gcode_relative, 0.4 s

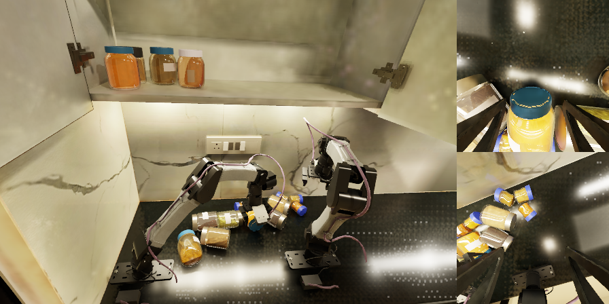R 221 -389 225, 23 -8 -97, -33 -94 0, 89. L 179 -127 70, -17 -9 -98, -17 98 -6, 84. Camera -455 107 758, 87 -13 -47, -11 -99 6

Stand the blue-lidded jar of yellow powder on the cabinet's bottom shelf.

T1 G91 G1 X0.0 Y0.0 Z0.0 A0.0 B0.0 C0.0 S89.6
T2 G91 G1 X-0.5 Y0.0 Z-19.5 A0.2 B0.2 C-0.2 S82.9
